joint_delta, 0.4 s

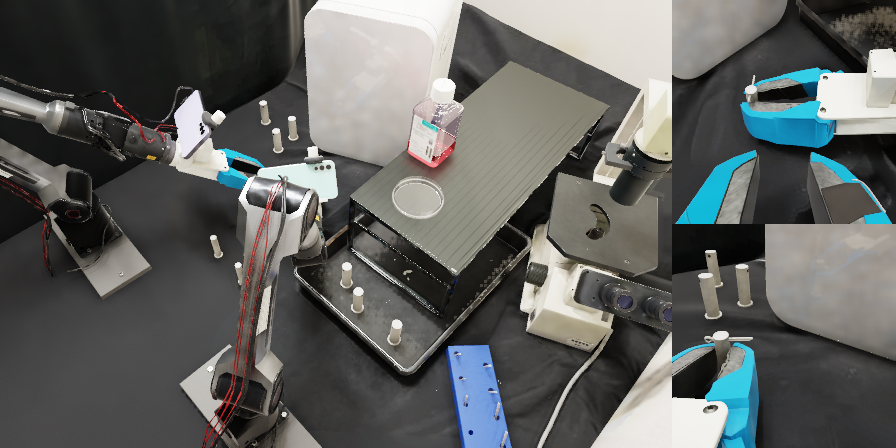R joints 29 122 -43 -25 -58 143, 422 76 38, 64 71 -30, 75 -67 0, 11. L joints -27 61 -20 53 0 81, 317 91 96, 70 -40 -59, -47 -88 4, 32. Camera -108 -562 904, 44 44 -79, 71 -71 0

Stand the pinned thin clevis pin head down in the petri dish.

R518392523548582516489 L290374507386719442501
